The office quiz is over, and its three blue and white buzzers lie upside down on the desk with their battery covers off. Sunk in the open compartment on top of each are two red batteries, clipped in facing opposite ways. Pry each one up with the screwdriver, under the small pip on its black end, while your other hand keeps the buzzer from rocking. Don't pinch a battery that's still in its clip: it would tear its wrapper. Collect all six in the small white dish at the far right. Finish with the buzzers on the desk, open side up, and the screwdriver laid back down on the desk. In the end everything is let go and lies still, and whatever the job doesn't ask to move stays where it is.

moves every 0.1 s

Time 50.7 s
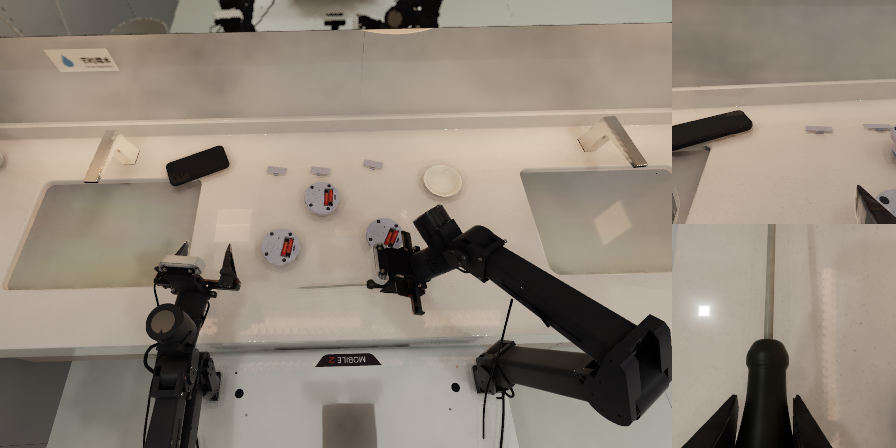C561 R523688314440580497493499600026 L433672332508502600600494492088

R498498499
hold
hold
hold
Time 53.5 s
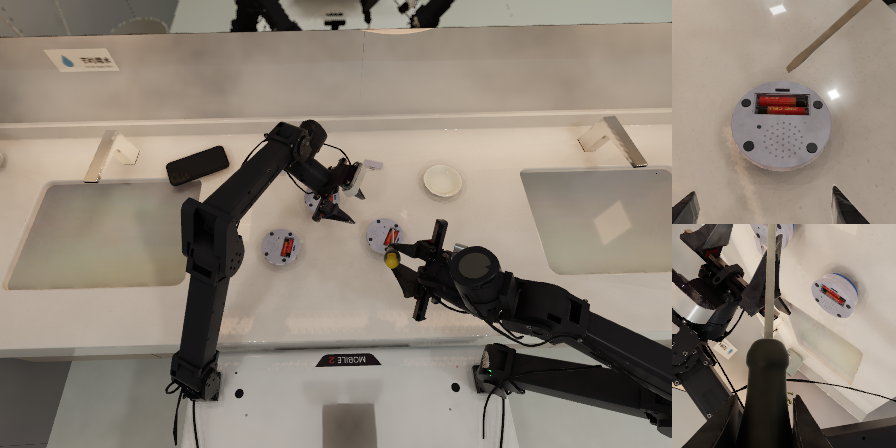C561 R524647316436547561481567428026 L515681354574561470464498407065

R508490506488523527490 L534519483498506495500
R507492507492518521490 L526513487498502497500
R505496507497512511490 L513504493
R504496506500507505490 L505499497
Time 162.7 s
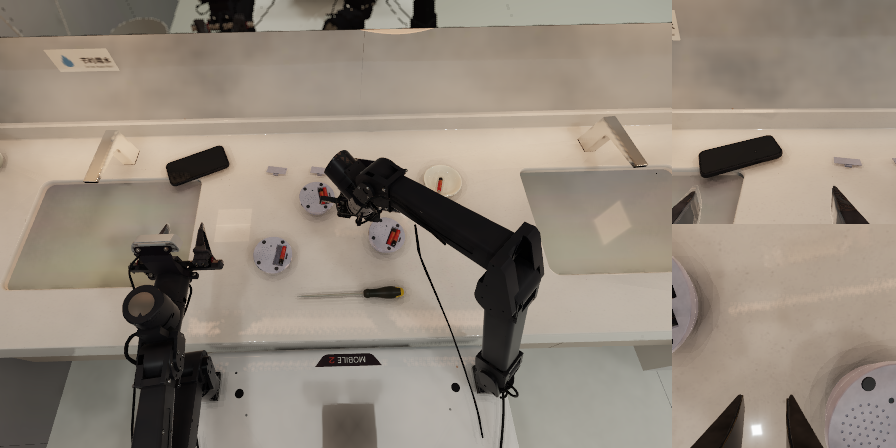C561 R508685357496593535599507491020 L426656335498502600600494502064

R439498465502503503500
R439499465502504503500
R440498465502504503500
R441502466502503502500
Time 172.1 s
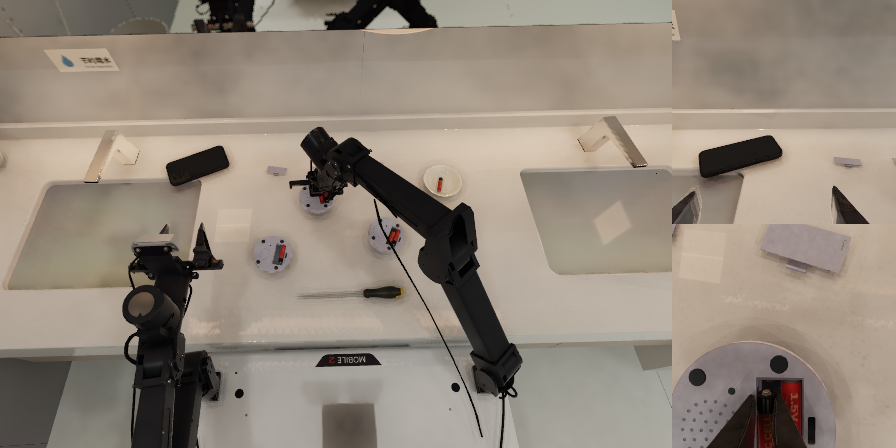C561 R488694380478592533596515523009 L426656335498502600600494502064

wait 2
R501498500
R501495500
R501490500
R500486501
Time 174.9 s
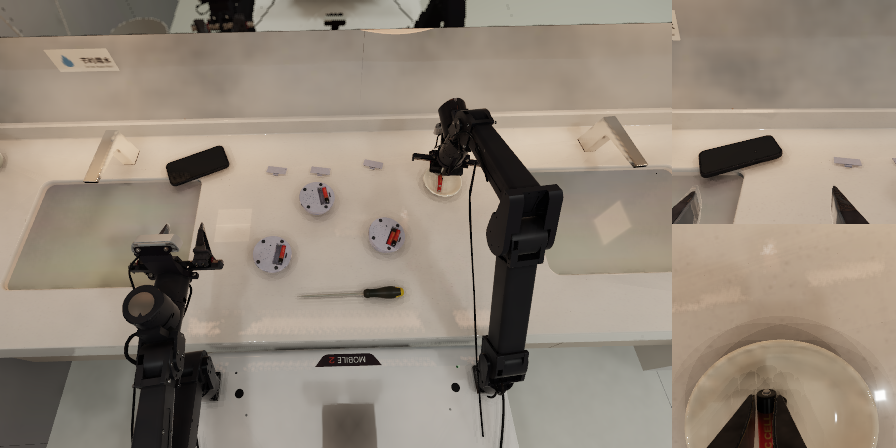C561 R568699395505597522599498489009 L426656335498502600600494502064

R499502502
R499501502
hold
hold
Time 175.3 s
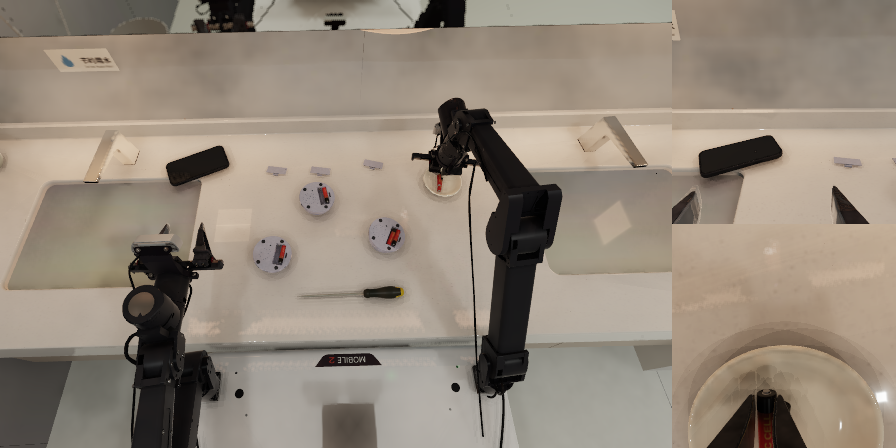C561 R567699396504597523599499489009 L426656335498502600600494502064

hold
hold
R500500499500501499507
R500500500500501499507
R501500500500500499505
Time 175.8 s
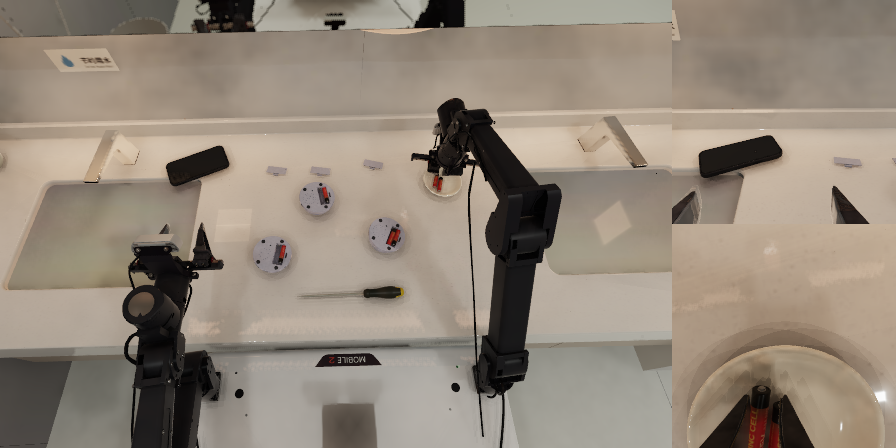C561 R567700396504597522599498489014 L426656335498502600600494502064

hold
hold
hold
R498483498500500500506
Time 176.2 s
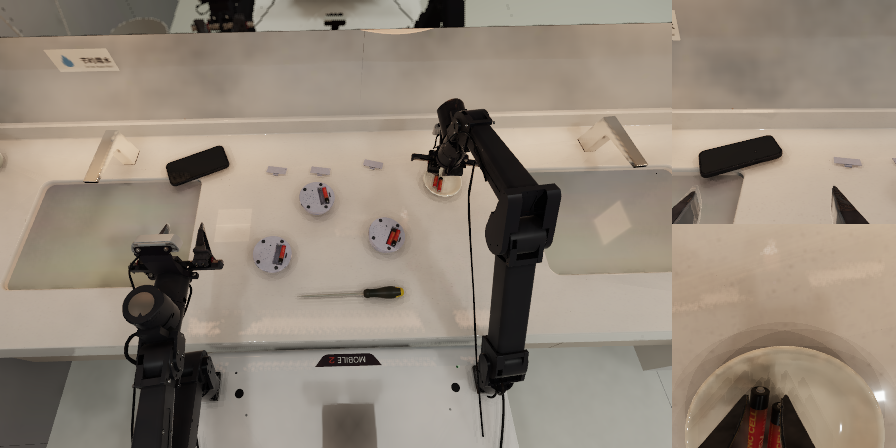C561 R567699396505597522599498489016 L426656335498502600600494502064

R496467497500500500506
R472464490502497502500
R449470483502493504500
R430482480503490506500
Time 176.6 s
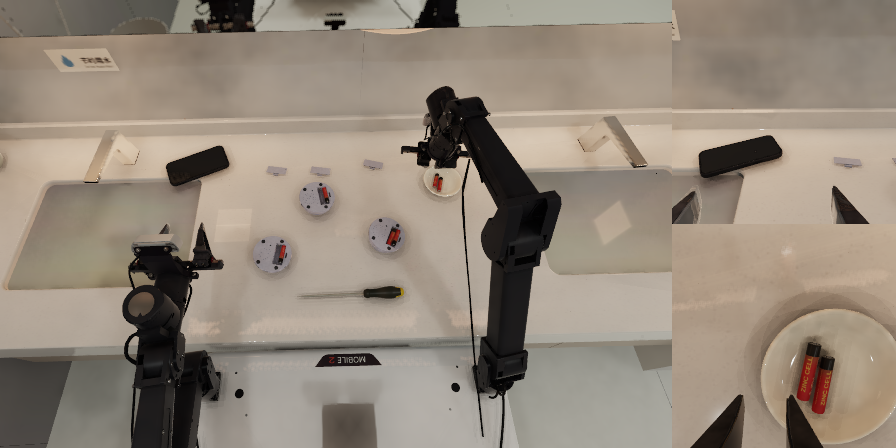C561 R555687392501597525600500495020 L426656335498502600600494502064

R425491480504490507500
R425496482505490507500
R425496484505490507500
R425495484505490508500
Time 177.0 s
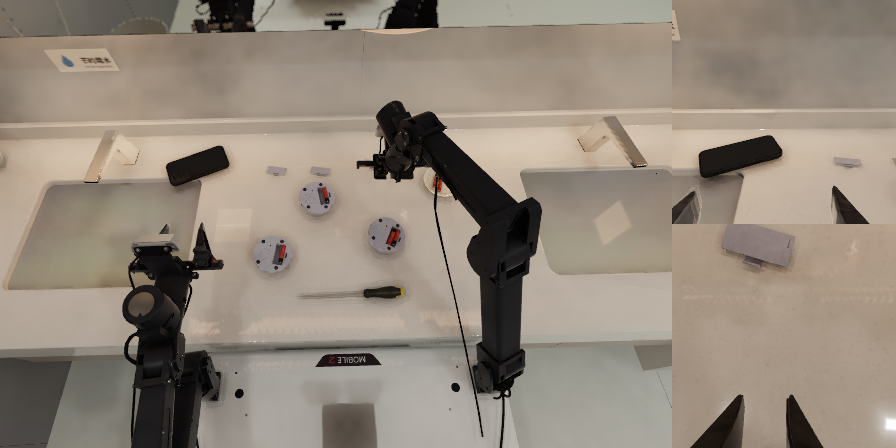C561 R526686383490595529599507511020 L426656335498502600600494502064

R426494484505491508500
R425499483505492507500
R425503484504493506500
R443507488503496504500
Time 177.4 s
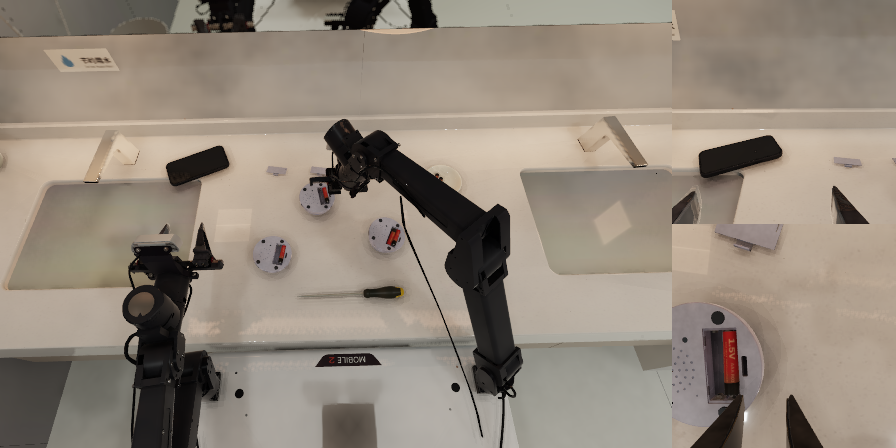C561 R498686374479593531596514523020 L426656335498502600600494502064

R463508493
R485504500
R496501503
R499499503
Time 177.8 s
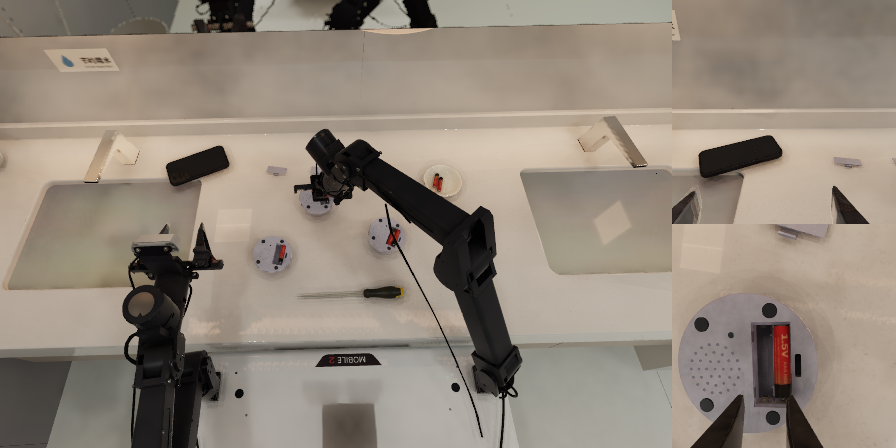C561 R492688373479592532596514523020 L426656335498502600600494502064

R499499502
R499499502
hold
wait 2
R503505499500499499500
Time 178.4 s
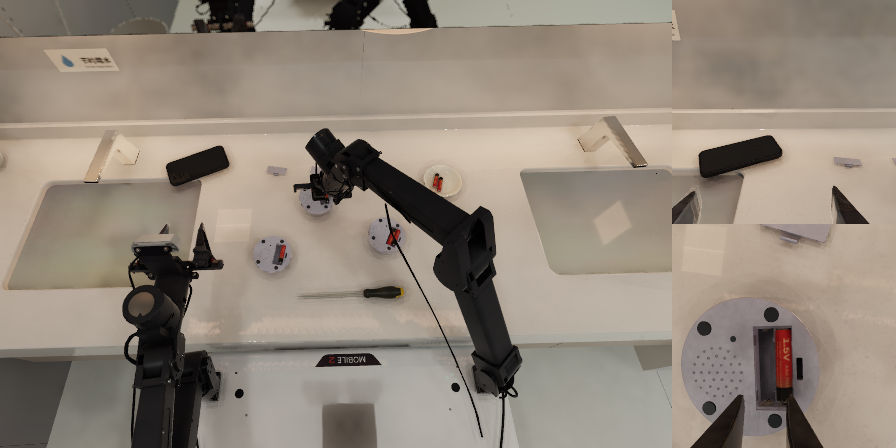C561 R492688373478592533596515523020 L426656335498502600600494502064

R506510498500497499500
R507512497
R504506498
R499502499
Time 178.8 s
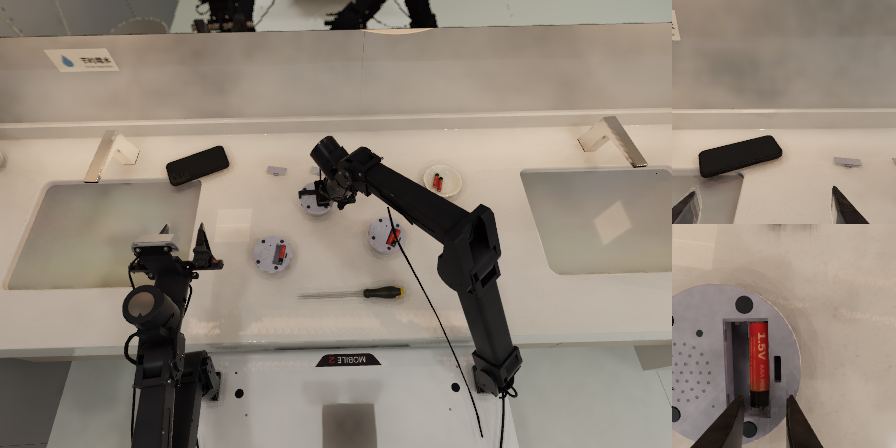C561 R494693373480592532596513524020 L426656335498502600600494502064

R498503499
R499502499
R499502498
hold
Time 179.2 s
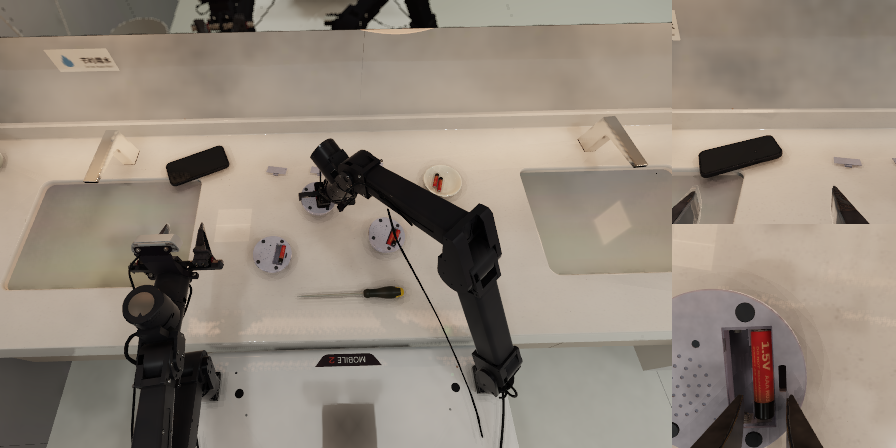C561 R494695373479592533596513524020 L426656335498502600600494502064

R499498498
R499497498500498501486
R499498498500498501487
R499498498500499501494
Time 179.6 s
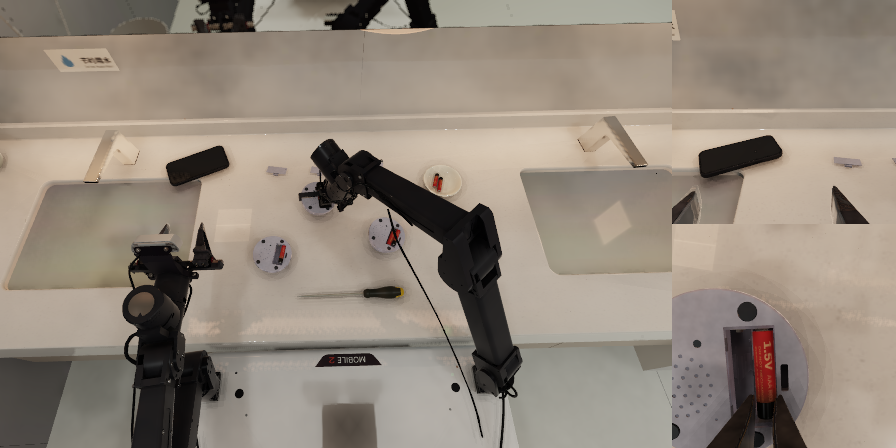C561 R494695373479592533596513525009 L426656335498502600600494502064

R500498498
R500498499
hold
hold
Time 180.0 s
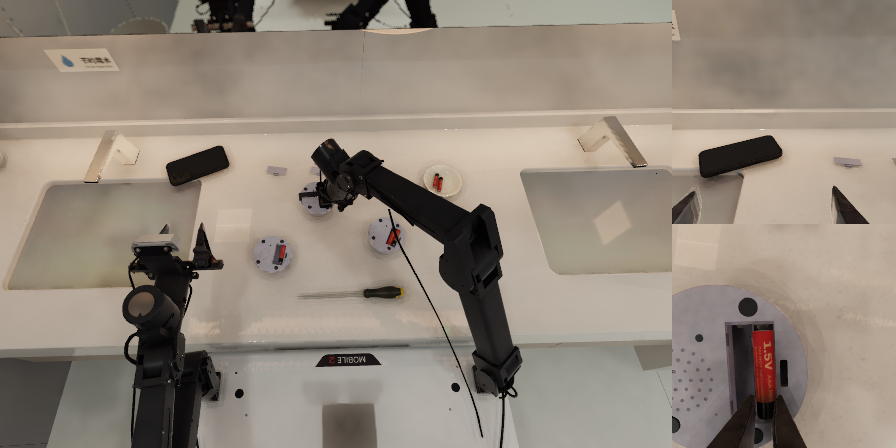C561 R494695373478592533596514525009 L426656335498502600600494502064

hold
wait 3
R500498499
R500495499
R500490500
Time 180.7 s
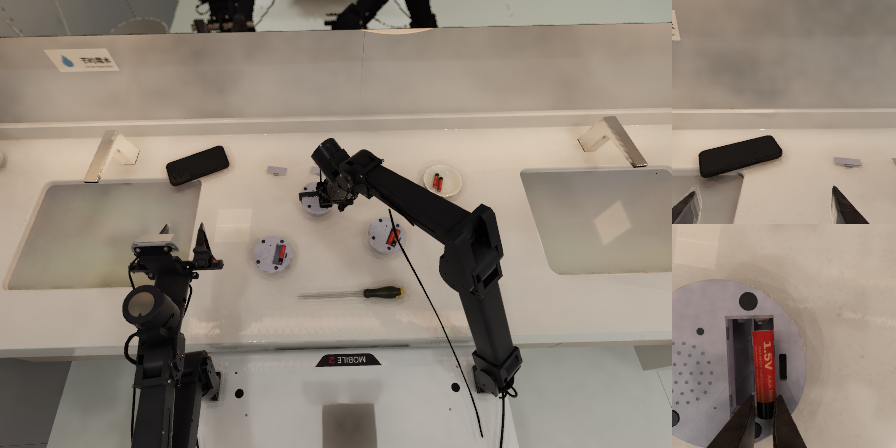C561 R494694372478592532596514525009 L426656335498502600600494502064

R500486500
R512482502501504498500
R524481503501508495500
R547487507502510495500
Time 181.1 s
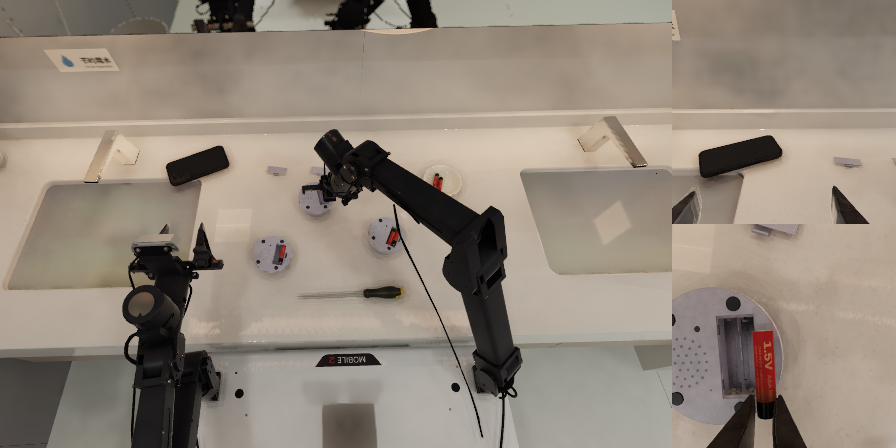C561 R499687373482592534597511521009 L426656335498502600600494502064

R564496509502511495500
R573501512503510495500
R571501513504509495500
R567500512503507496500
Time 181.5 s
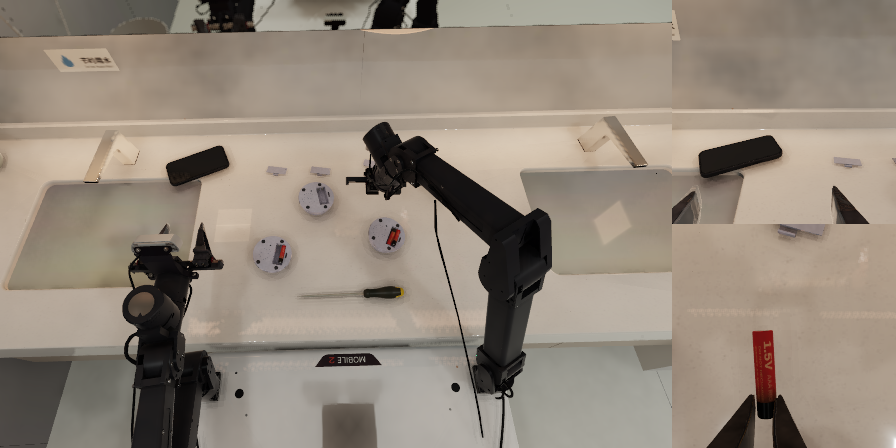C561 R527687377492592537600506508009 L426656335498502600600494502064

R567500512503507496500
R568501511503507496500
R568501511503507496500
R564505511503507496500
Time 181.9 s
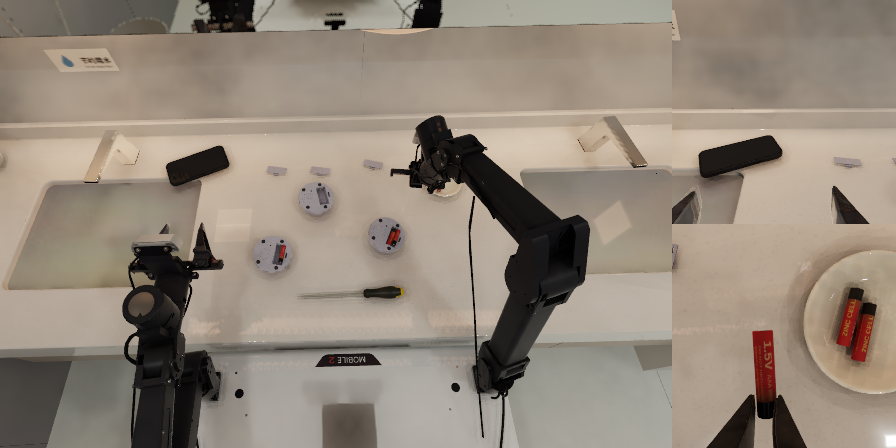C561 R554687382500592540600501497009 L426656335498502600600494502064

R560509510502507496500
R545521508502505497500
R534529507502504498500
R519526506502502498500
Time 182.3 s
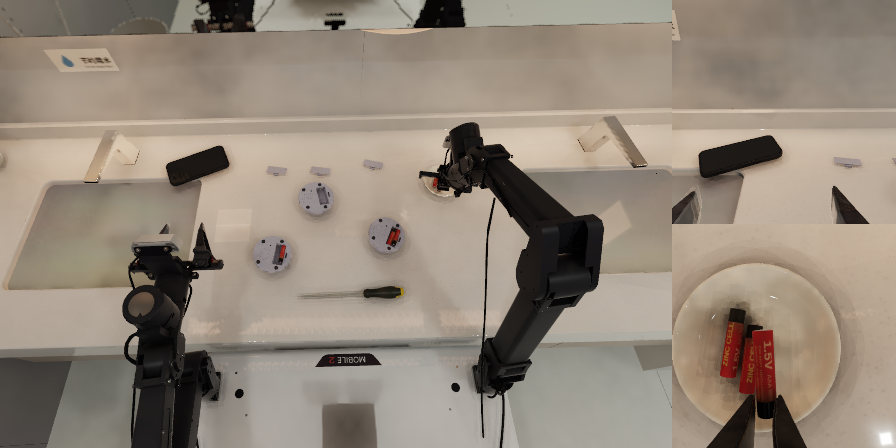C561 R571695384506591541599498489009 L426656335498502600600494502064

R511519506
R504511504
R502506503
R501503503
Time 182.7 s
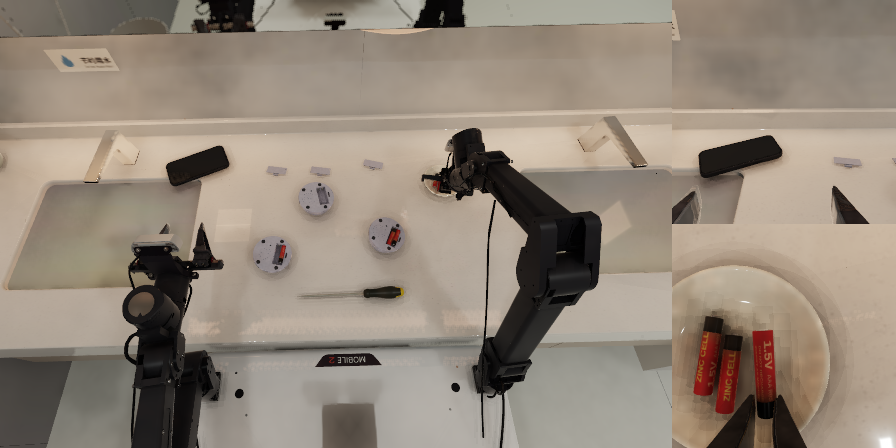C561 R572698385507590543599498489009 L426656335498502600600494502064

R501504502
R501504501
R501502501
hold
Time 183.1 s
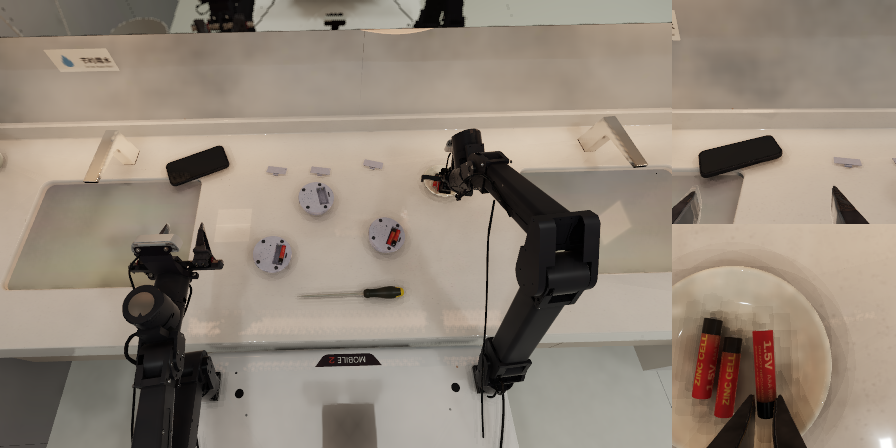C561 R572699385507590542599497489009 L426656335498502600600494502064

hold
hold
hold
R500500500500501500507
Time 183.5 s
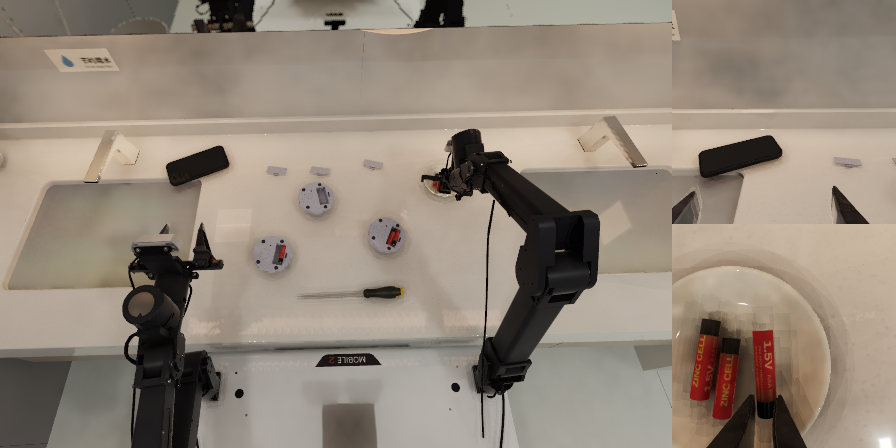C561 R573699385507590542599497489010 L426656335498502600600494502064

R500500500500501500507
R500500500500500500505
hold
hold
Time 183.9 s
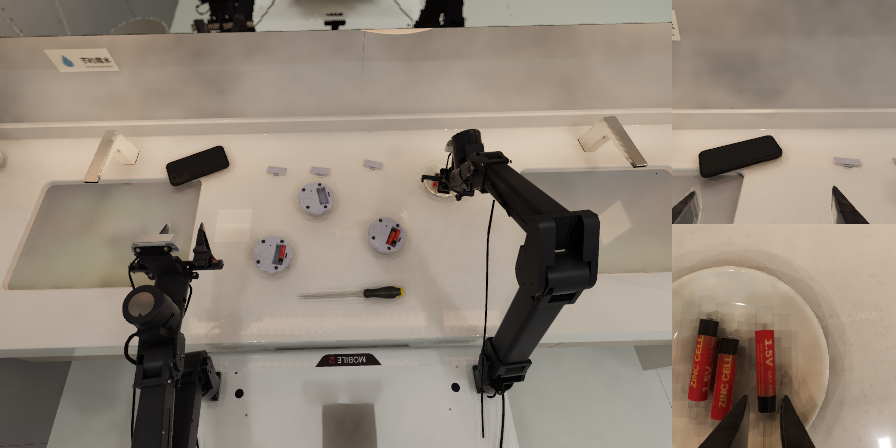C561 R573699385508590542599497489015 L426656335498502600600494502064

hold
R498485499500500500506
R496470497500500500506
R480464482494503503500
R466465467488507506500
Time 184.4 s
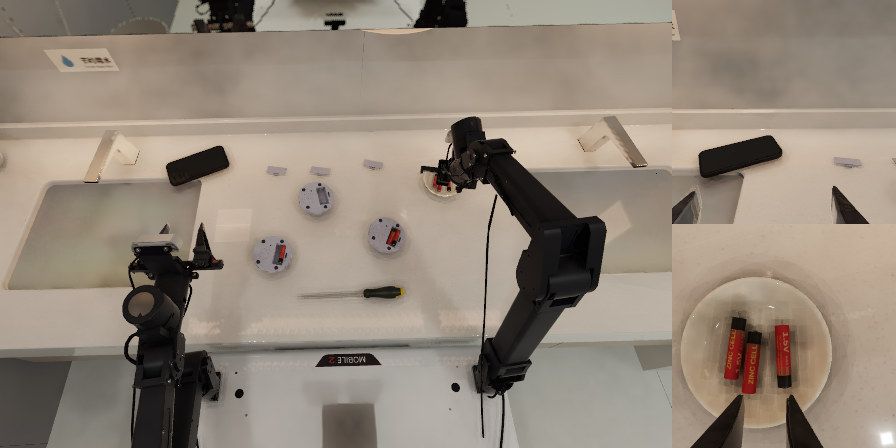C561 R568688383507592540599498487020 L426656335498502600600494502064

R454480452482509509500
R451492445480511510500
R449498444478512510500
R448497445479513510500
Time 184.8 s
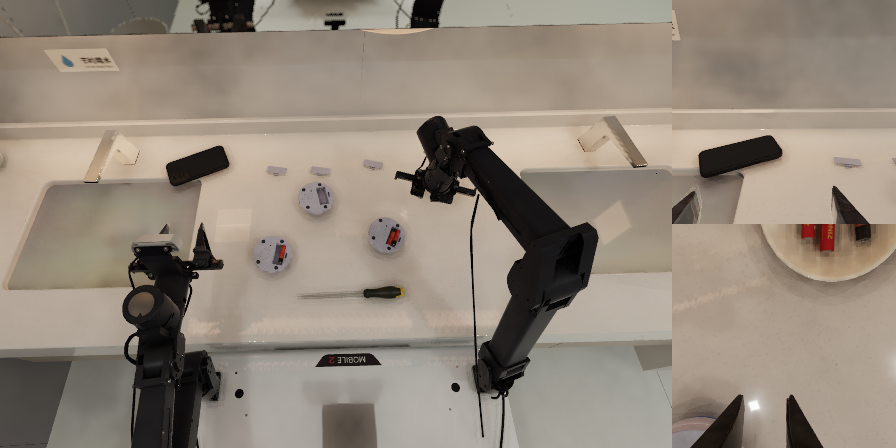C561 R550684365500599517597504475020 L426656335498502600600494502064

R448501446481512509500
R449505446483511508500
R461507459489507505500
R474508471494505502500
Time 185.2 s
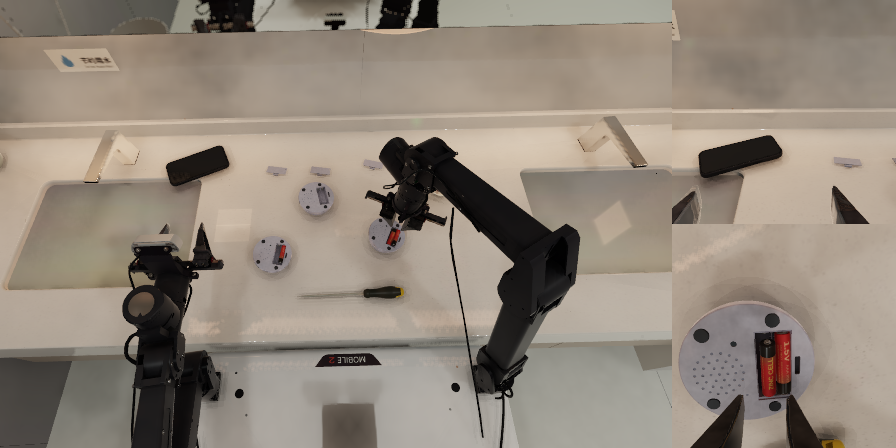C561 R533686347494600500594506465020 L426656335498502600600494502064

R489504485498503500500
R497500494
R501499497
R502499497
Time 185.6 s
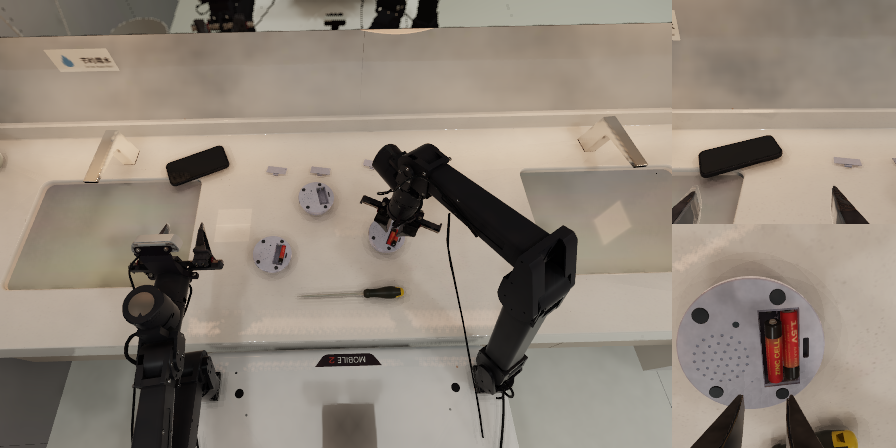C561 R531686345494600499593506463020 L426656335498502600600494502064

R502499497
R502499497
R502499498
R501500498
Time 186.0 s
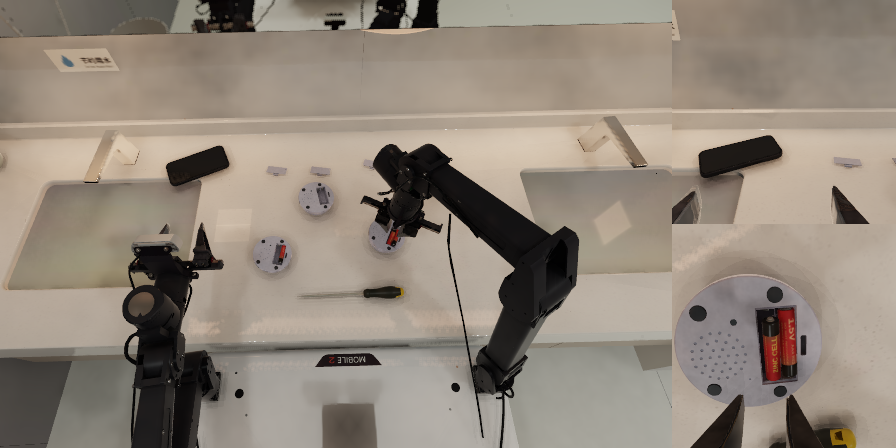C561 R531686345494600499593505463020 L426656335498502600600494502064

hold
hold
hold
R503505506500498502500
R506511513501497504500
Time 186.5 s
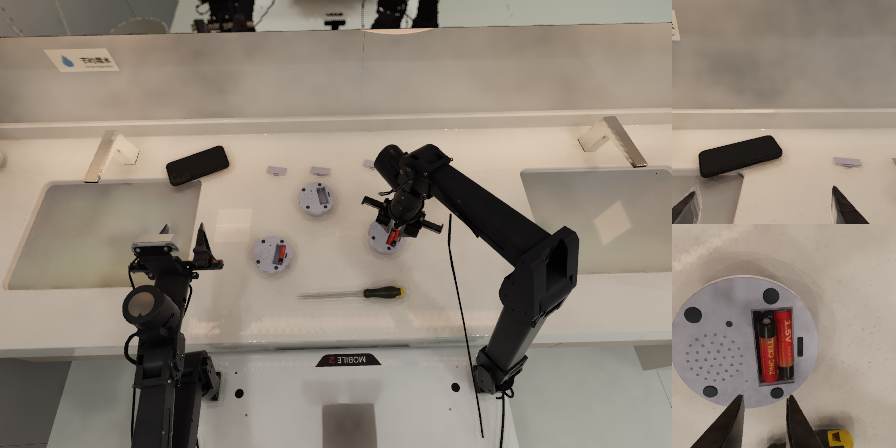C561 R532687346493600499593506463020 L426656335498502600600494502064

R506515518503496506500
R504517518503495506500
R499515513502496505500
R496512507501497503500
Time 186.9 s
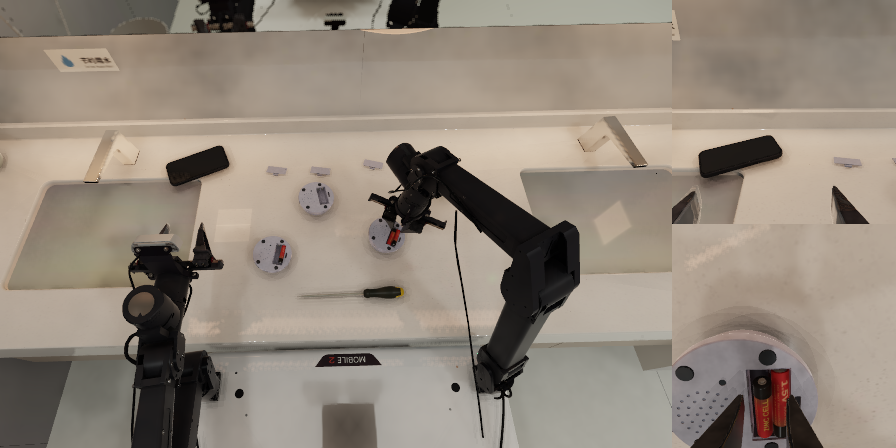C561 R534693351488599501593512466020 L426656335498502600600494502064

R495509503
R496507502
R496505501
R497503501
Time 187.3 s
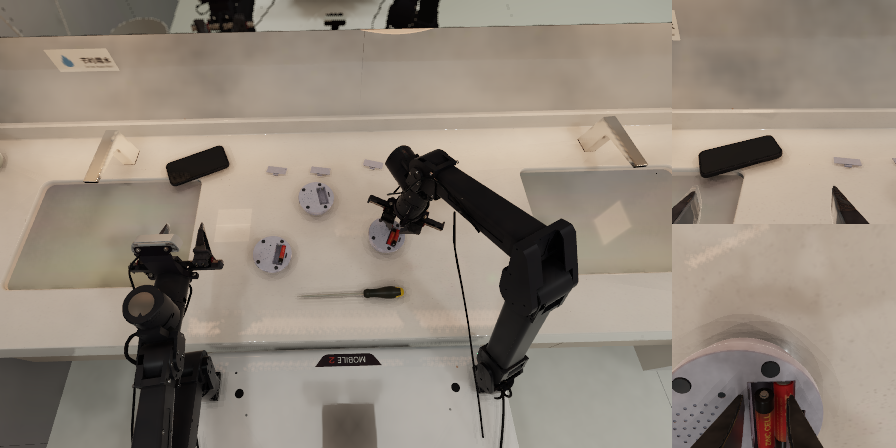C561 R534694351487599501594512467020 L426656335498502600600494502064

R497502501500499501486
R497502501500499501486
R497502501500499501494
R498502501
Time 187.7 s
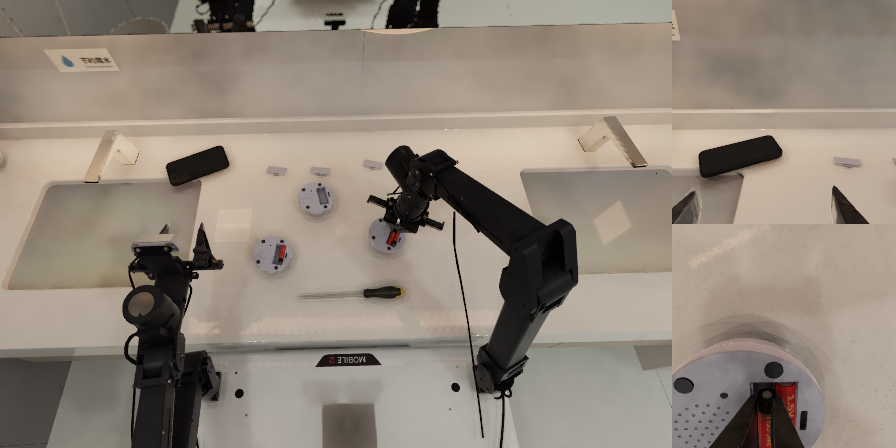C561 R534694351487599502594513467007 L426656335498502600600494502064

R498501500
hold
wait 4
R500500500500500500505
R500500500500500500505
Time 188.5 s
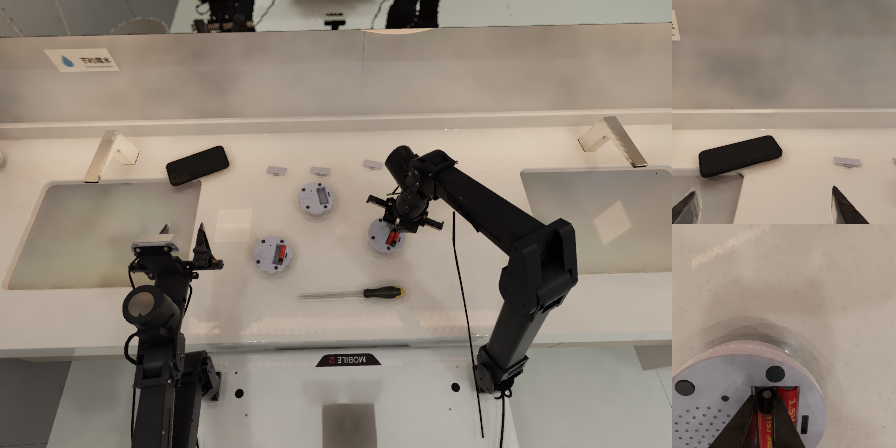C561 R533695351487599502594513468009 L426656335498502600600494502064

hold
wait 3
R500497500
R500494500
R501490500
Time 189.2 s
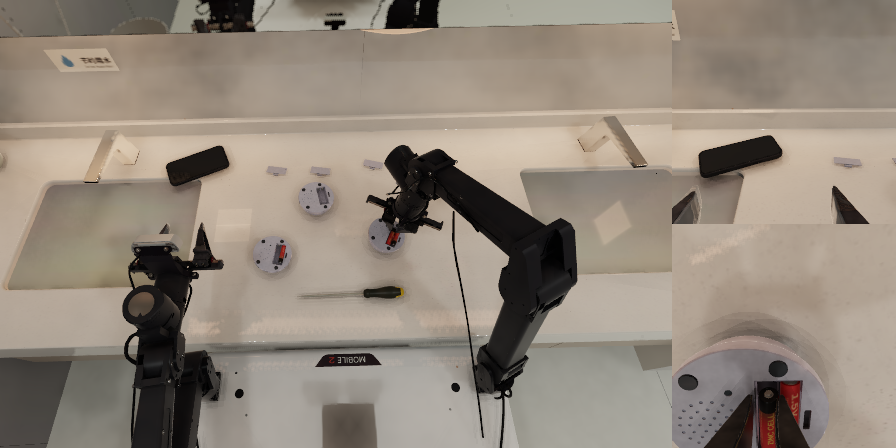C561 R533694351486599501594513468011 L426656335498502600600494502064

R501487500
R501488492500501500509
R502489485500501500509
R502491482500500500506
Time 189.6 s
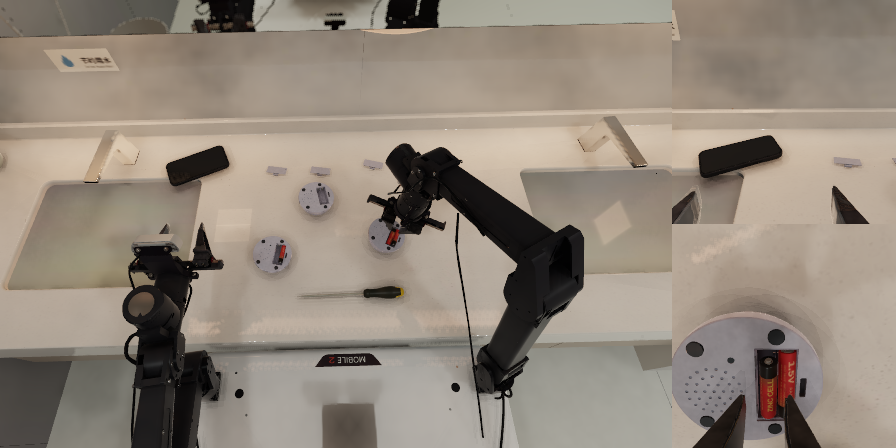C561 R533690348486599501594514468019 L426656335498502600600494502064

R501493484
R501496491
R501497496
R501499499
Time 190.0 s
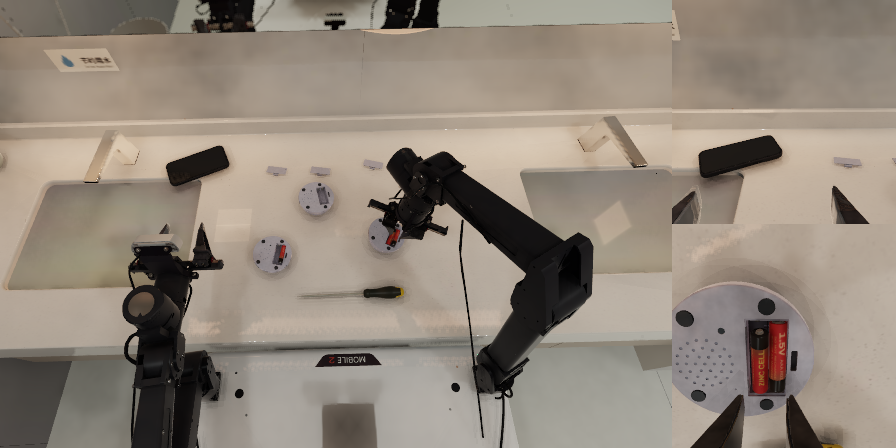C561 R533689345486599501594514469020 L426656335498502600600494502064

R501499499
R501498499
R501498500
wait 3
R501503508
R502507516500501500500
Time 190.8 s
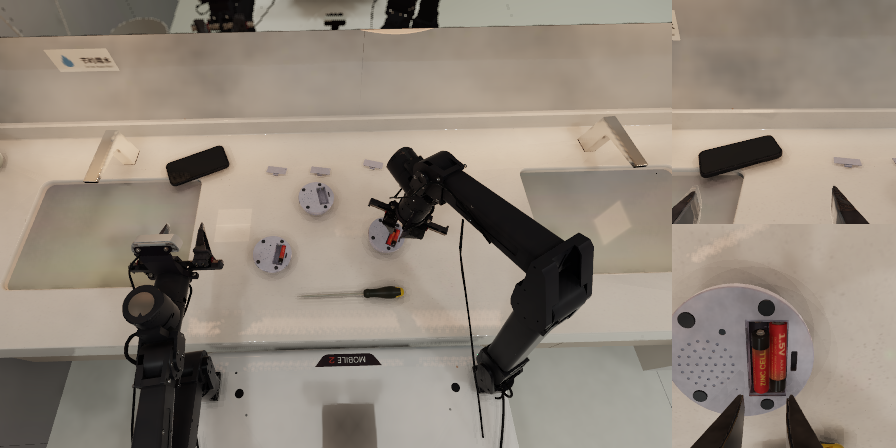C561 R533689346486599501594513468020 L426656335498502600600494502064

R502511518
R501513517
R498511511
R497510506
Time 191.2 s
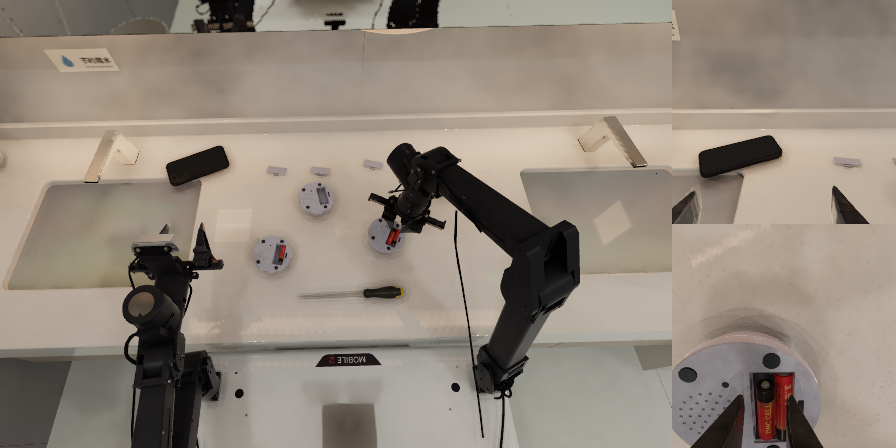C561 R534693351487599501593513467020 L426656335498502600600494502064

R497508502
R498508501
R498505501
R499503501
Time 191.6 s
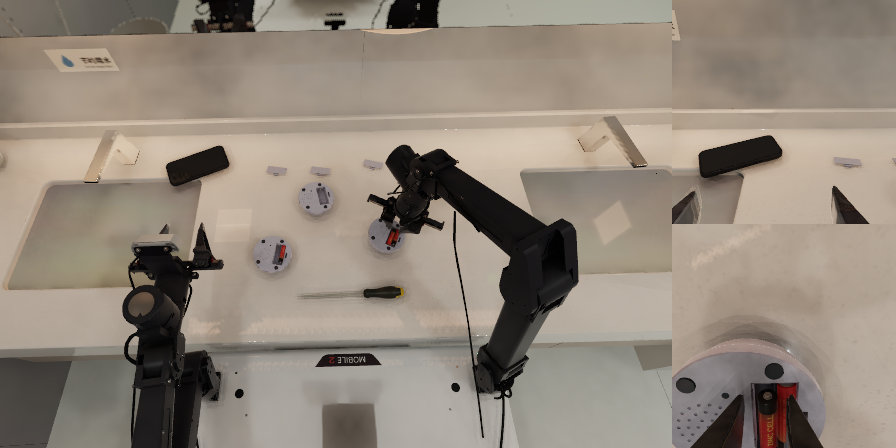C561 R533694351486599502593513467020 L426656335498502600600494502064

R499503500499500500487
R499503500499500500487
R499502500500500500493
hold
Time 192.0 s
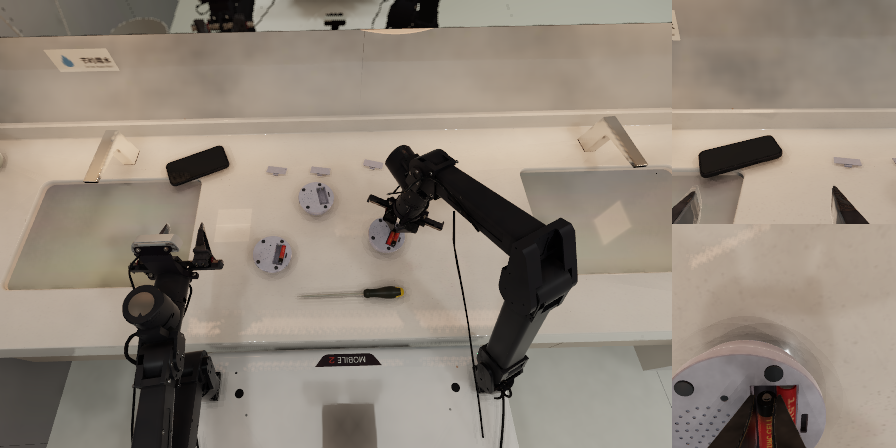C561 R533695351487599501593513467008 L426656335498502600600494502064

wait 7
R500498500
R501495500
R501490500
R502485500
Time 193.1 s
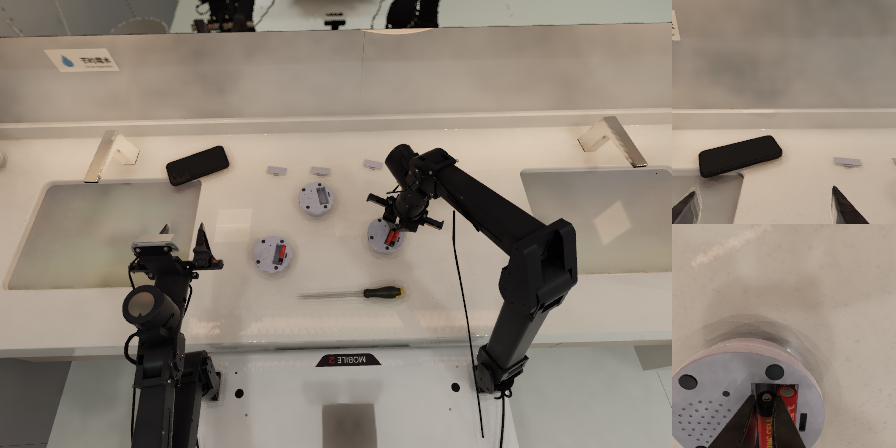C561 R533693352486599502593513467008 L426656335498502600600494502064

R509482508501498497500
R516480516503495494500
R531489532504493492500
R541498543503492492500
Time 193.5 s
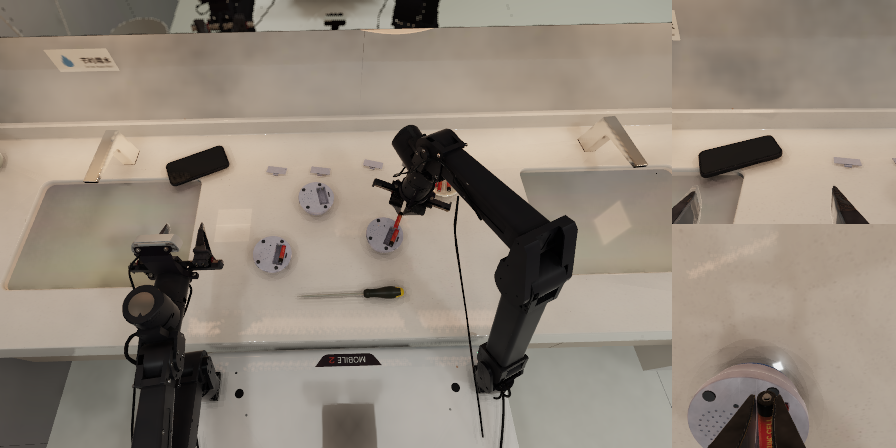C561 R539687362491599506596510472008 L426656335498502600600494502064

R547503550503492492500
R546502550504491492500
R543502548504491492500
R542504547503491492500
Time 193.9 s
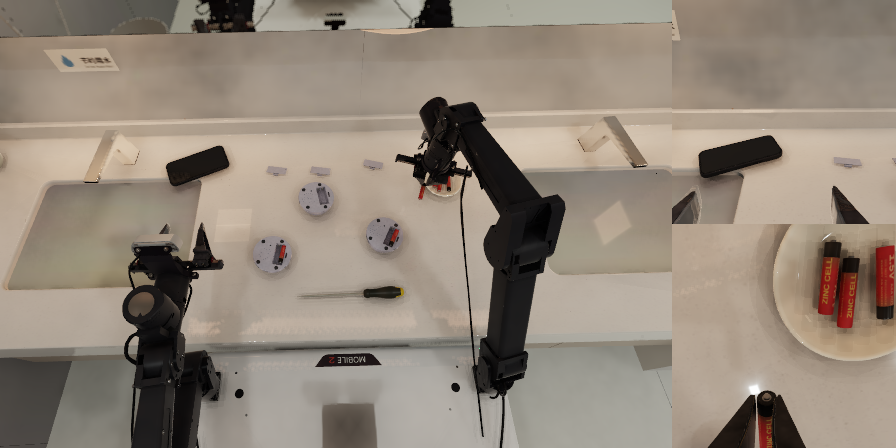C561 R555689383498599512598504481008 L426656335498502600600494502064

R536512540502492493500
R531519532502493494500
R520517520501495496500
R512512514502496498500
